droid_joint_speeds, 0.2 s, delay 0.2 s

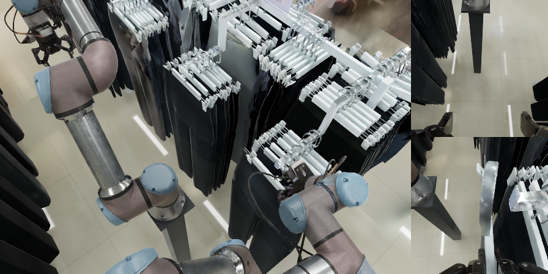R joints 79 -125 128 -90 -63 -278, 277 -46 1211, 3 45 -89, 100 -5 1, 13. L joints 173 -55 48 -59 -93 -6, -41 875 1231, 0 -42 -91, -100 -1 0, 88. Camera -163 -208 2127, 34 43 -84, 79 -62 0

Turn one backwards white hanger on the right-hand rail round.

[-0.19, 0.02, 0.06, 0.05, -0.01, -0.28, 1.00, 0.00, 0.00, 0.00, 0.00, 0.00, 0.00, 0.00]
